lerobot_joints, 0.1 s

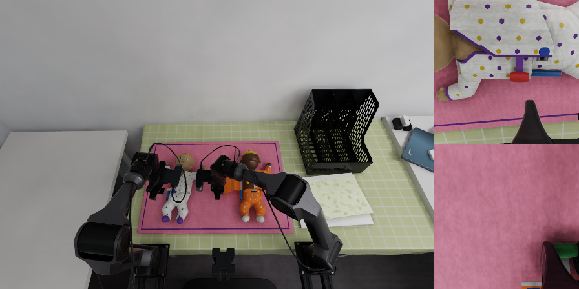R joints 52 125 -90 3 53 -37, 270 57 26, 4 11 -99, 100 -6 3, 21. L joints -8 83 -52 -1 63 91, 242 262 120, 2 0 -100, -99 15 -2, 40. Camera -85 37 934, 53 1 -85, -2 -100 -2
{"right_j1.pos": 52.0, "right_j2.pos": 124.7, "right_j3.pos": -89.8, "right_j4.pos": 2.6, "right_j5.pos": 52.7, "right_j6.pos": -36.7, "right_grip.pos": 21, "left_j1.pos": -8.5, "left_j2.pos": 83.3, "left_j3.pos": -52.2, "left_j4.pos": -1.1, "left_j5.pos": 62.6, "left_j6.pos": 91.3, "left_grip.pos": 40}

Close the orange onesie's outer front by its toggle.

{"right_j1.pos": 51.1, "right_j2.pos": 119.1, "right_j3.pos": -91.2, "right_j4.pos": 2.9, "right_j5.pos": 59.4, "right_j6.pos": -37.5, "right_grip.pos": 13, "left_j1.pos": -8.5, "left_j2.pos": 83.3, "left_j3.pos": -52.2, "left_j4.pos": -1.1, "left_j5.pos": 62.6, "left_j6.pos": 91.3, "left_grip.pos": 41}
